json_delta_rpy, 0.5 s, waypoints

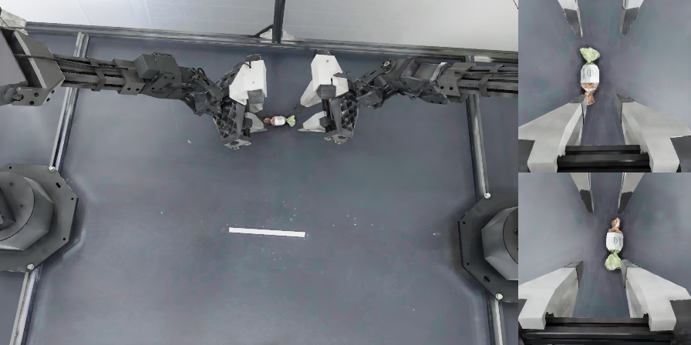R 233 -55 46, -9 69 -71, 99 12 0, 37. L 226 25 32, 4 -67 -74, -100 -9 2, 28. Camera -160 16 858, 32 1 -95, 6 -100 1

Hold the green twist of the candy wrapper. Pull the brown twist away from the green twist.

{"right": {"position": {"x": 4.9, "y": 3.7, "z": 10.2}, "rotation": {"roll": 1.2, "pitch": -0.7, "yaw": -0.6}, "grip": 0.57}, "left": {"position": {"x": 6.8, "y": -5.1, "z": 16.0}, "rotation": {"roll": -2.1, "pitch": -1.2, "yaw": 0.5}, "grip": 0.44}}
